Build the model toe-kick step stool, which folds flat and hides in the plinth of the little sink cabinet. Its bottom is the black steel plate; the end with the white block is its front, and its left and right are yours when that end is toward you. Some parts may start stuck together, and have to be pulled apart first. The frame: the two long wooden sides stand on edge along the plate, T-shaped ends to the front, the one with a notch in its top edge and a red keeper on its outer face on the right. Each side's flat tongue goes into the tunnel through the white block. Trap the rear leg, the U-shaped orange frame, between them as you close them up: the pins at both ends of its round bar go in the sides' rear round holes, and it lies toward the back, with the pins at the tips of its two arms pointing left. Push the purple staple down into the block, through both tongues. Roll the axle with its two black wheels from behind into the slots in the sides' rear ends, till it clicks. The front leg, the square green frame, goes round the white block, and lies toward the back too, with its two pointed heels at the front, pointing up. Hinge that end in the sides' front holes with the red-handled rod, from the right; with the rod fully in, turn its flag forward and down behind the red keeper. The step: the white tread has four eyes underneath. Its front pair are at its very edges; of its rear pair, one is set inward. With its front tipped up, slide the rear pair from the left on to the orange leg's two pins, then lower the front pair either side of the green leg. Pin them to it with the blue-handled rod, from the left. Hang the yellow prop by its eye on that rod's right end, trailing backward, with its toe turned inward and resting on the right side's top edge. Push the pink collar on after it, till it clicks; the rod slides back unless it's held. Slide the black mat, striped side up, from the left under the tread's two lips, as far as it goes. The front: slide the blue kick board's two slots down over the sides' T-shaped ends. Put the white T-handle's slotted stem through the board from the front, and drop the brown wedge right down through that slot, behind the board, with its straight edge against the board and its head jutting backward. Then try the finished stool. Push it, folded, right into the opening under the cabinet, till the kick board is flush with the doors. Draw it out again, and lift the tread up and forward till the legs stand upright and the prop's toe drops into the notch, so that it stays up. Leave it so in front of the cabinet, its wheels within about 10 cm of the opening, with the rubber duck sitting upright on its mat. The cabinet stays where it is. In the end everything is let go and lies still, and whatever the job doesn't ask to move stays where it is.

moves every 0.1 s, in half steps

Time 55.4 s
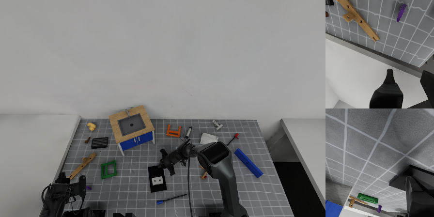C551 R497742336444583497540523411000 L393703294456587521514529405044

R500506500 L504498496
R500506500 L504498496
R500506500 L502500496
R500506500
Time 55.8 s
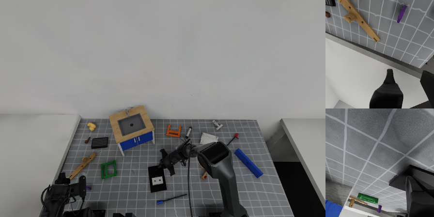C551 R497742336444583497540523411000 L393703294456587522514530406044

R500506500
R500506500
R500506500
R500506500
R500506500
R500506500
R500506500
R500506500
R500506500
R500506500
R500506500
R500506500
R500506500
R500506500
R500506500
R500506500
R500506500
R500506500
R500506500
R500506500
R500506500
R500506500
R500506500
R500506500
R500506500
R500506500
R500506500
R500506500
R500506500
R500506500
R500506500 L506484510516500499500
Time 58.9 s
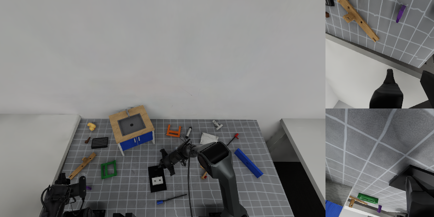C551 R497742336444583497540523411000 L393703294456587522514531406044

R500506500 L506484510516500499500
R500506500 L504488508512498499500
R500506500 L502496506
R500506500 L502496504
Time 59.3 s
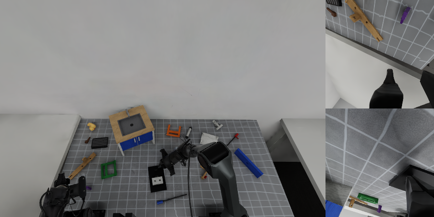C551 R497742336444583497540523411000 L394701294457586526515536408044

R500506500 L502496504
R500506500 L502498504
R500506500
R500506500
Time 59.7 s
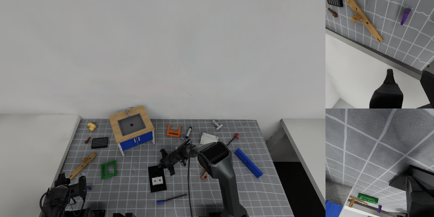C551 R497742336444583497540523411000 L394701295457586527515536408044

R500506500
R500506500
R500506500
R500506500
R500506500
R500506500 L505486514516500497500
R500506500 L513472529532500492500
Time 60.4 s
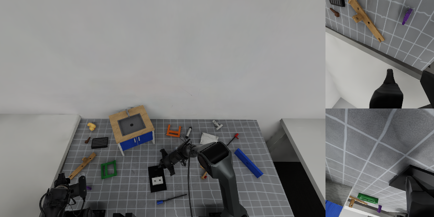C551 R497742336444583497540523411000 L394700295457585530516540410044

R500506500 L522466547543498486500
R500506500 L529464559549496480500
R500506500 L531466565549494474500
R500506500 L531468569547492470500
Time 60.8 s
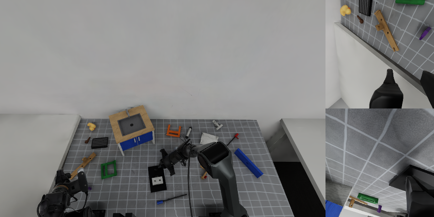C551 R497742336444583497540523411000 L398696303465580548524557422044

R500506500 L532470573542490466500
R500506500 L530472573540488464500
R500506500 L528478573536486460500
R500506500 L526482571532484458500
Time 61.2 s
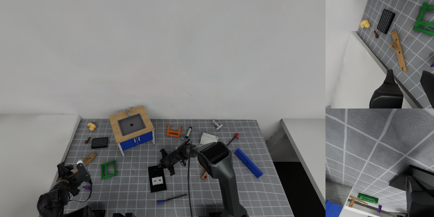C551 R497742336444583497540523411000 L404693313477575562541565436044

R500506500 L523488569528480457500
R500506500 L521492567526478457500
R500506500 L519496565522474455500
R500506500 L519500563520472453500
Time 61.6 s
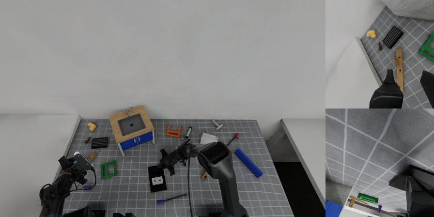C551 R497742336444583497540523411000 L408693323486571569562560450044

R500506500 L517504561518470453500
R500506500 L513506559516470453500
R500506500 L511512556514468455500
R500506500 L509514554512466455500
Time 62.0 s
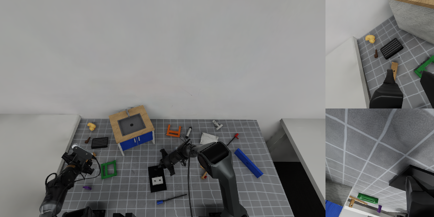C551 R497742336444583497540523411000 L411695332493569572582545465044

R500506500 L504520550510462457500
R500506500 L502524546508460458500
R500506500 L500528542506458460500
R500506500 L498532538504458462500
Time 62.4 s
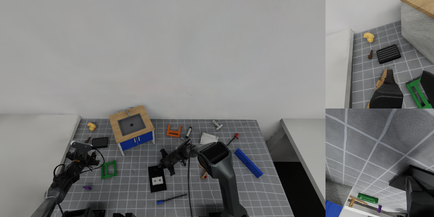C551 R497742336444583497540523411000 L412699339494569573595526483044

R500506500 L494538534502456464500
R500506500 L492542530500454466500
R500506500 L487546525499450470500
R500506500 L483548521499450474500
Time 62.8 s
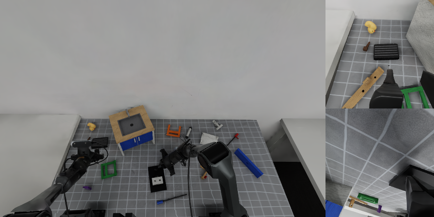C551 R497742336444583497540523411000 L413707343491571570600506507044

R500506500 L479550517499448478500
R500506500 L477550513499448480500
R500506500 L474552507499446484500
R500506500 L470554501499444486500
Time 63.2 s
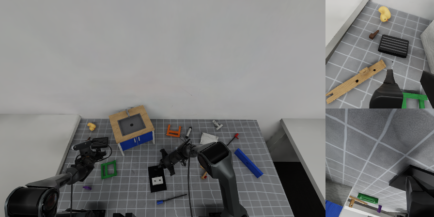C551 R497742336444583497540523411000 L411716345481575564594496533044

R500506500 L466554494500442490500
R500506500 L463554488502442494500
R500506500 L463548482502446500500
R500506500 L465540480502452504500
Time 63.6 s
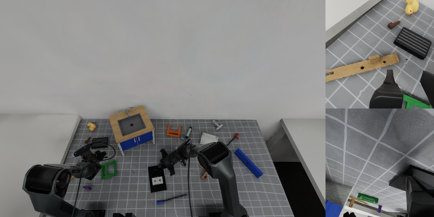C551 R497742336444583497540523411000 L407725343466576555581494558044

R500506500 L469530482502460506500
R500506500 L475518487502472506500
R500506500 L477512487502478508500
R500506500 L479510487502480508500
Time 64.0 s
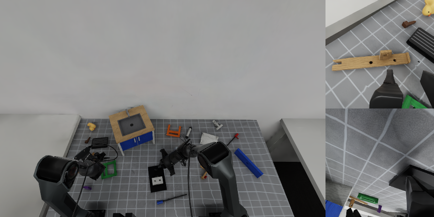C551 R497742336444583497540523411000 L404729341457575550572495569044

R500506500 L479510485502480508500
R500506500 L479510485502480508500
R500506500 L479510485500482508500
R500506500 L479510485500482508500
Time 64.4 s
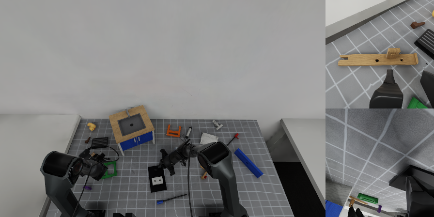C551 R497742336444583497540523411000 L403730339451574547566496575044

R500506500 L481508487500484508500
R500506500 L484504491502488508500
R500506500 L488500495502492506500
R500506500 L488498497500494504500
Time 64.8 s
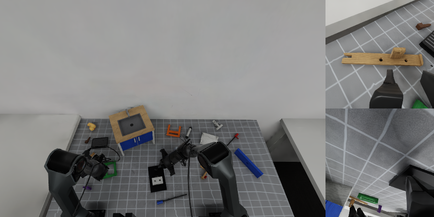C551 R497742336444583497540523411000 L402731338448573545563496578044

R500506500 L490498497500494504500
R500506500 L490500497500496504500
R500506500 L492500496
R500506500 L494500498
